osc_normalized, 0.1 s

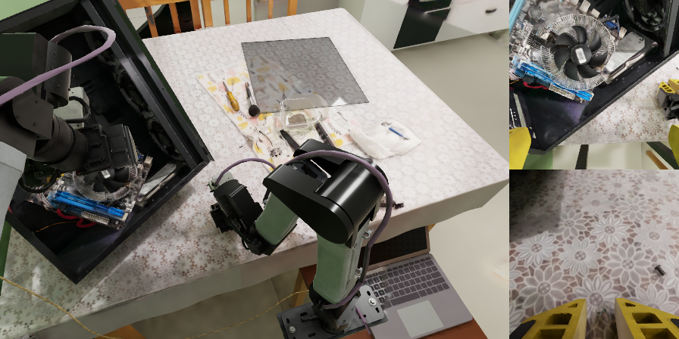R 327 -60 14, 79 19 -59, 24 -97 1, 19. L 276 145 315, 49 -2 -87, 0 -100 2, 94. Camera -124 -5 719, 59 -18 -78, -30 -95 -1

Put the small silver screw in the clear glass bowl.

[-0.003, 0.002, 0.000, 0.000, 0.000, 0.000, 0.60, 0.000, 0.000, 0.000, 0.000, 0.000, 0.000, -1.00]
